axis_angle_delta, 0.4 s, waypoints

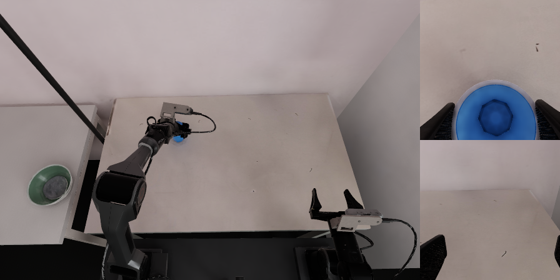R 181 -306 159, 98 -6 -17, -6 -100 2, 94. L 483 194 73, 56 -11 -82, -20 -98 -1, 71. Camera -24 49 894, 48 1 -88, -1 -100 -2

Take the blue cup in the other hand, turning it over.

right position: 1.7 3.6 0.6; rotation: -0.13 0.73 0.68 16.8
left position: -1.9 0.4 2.8; rotation: -0.77 -0.03 0.63 0.9; gripper: 7.0
